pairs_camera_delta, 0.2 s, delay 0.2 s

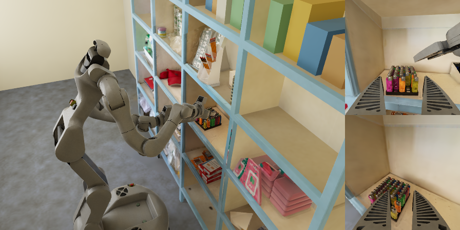R 238 -19 1999, 48 1 88, 84 30 -46, 58. L 114 -1 2035, 86 -15 49, 50 48 -72, 104. Base. Camera 1269, 0 -83 -56

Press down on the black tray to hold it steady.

R: position x=-6 y=+1 z=-8 rotation rx=+0.0 ry=+0.0 rz=+0.0 grip=+2 | L: position x=-8 y=+0 z=-6 rotation rx=-0.3 ry=-0.5 rz=+0.3 grip=+6 | base forward=+0 left=+0 turn_left=+0.0
